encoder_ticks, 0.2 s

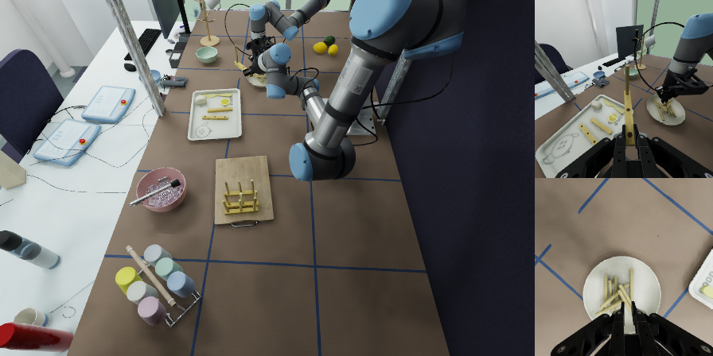R joints 43 -71 101 -84 119 -73, 467 -307 84, -1 1 -100, 77 64 0, 16. L joints -29 -127 -99 -134 -90 -26, 496 -24 247, 47 -60 -65, -79 -62 -1, 18. Camera 357 1109 1015, 3 -57 -82, -100 -4 -1
2534,1241,3199,1094,3403,1217,16,1713,606,926,529,1027,1757,18

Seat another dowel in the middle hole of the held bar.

2484,1267,3170,1121,3380,1265,16,1715,609,929,518,1030,1756,0
